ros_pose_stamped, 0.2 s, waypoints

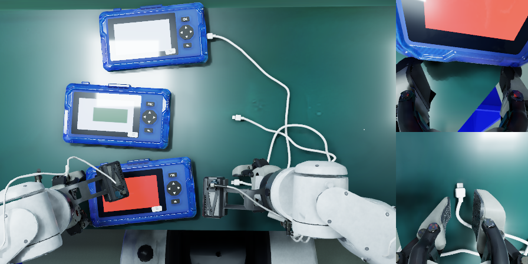R 218 -52 23, 1 40 -92, 100 -1 0, 26. L 179 276 14, -1 0 -100, -95 -33 1, 81. Camera 299 2 874, 2 4 -100, 0 -100 -4
right_pose: {position: {x: 0.2178, y: -0.0519, z: 0.0227}, orientation: {x: -0.696, y: -0.688, z: -0.147, w: 0.144}}
right_gripper: {position: 0.0257}
left_pose: {position: {x: 0.1794, y: 0.2756, z: 0.0139}, orientation: {x: 0.814, y: -0.581, z: -0.002, w: 0.003}}
left_gripper: {position: 0.0807}

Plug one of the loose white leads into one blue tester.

right_pose: {position: {x: 0.2157, y: -0.0515, z: 0.0205}, orientation: {x: -0.695, y: -0.688, z: -0.147, w: 0.146}}
left_pose: {position: {x: 0.1794, y: 0.2755, z: 0.0138}, orientation: {x: 0.814, y: -0.580, z: -0.002, w: 0.003}}
left_gripper: {position: 0.0798}
